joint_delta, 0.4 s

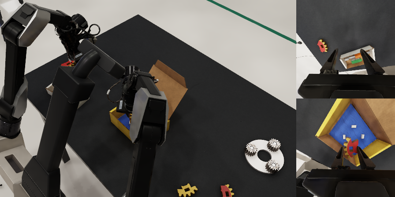R joints 53 118 -112 55 -23 5, 315 -2 88, 15 15 -98, 68 -74 -1, 39. L joints 12 84 -71 40 -11 24, 330 364 106, 18 -4 -98, -24 -97 0, 65. Camera -106 -516 964, 45 47 -76, 72 -69 0

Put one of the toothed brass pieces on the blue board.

R526577402536478552475 L608541516463440550499
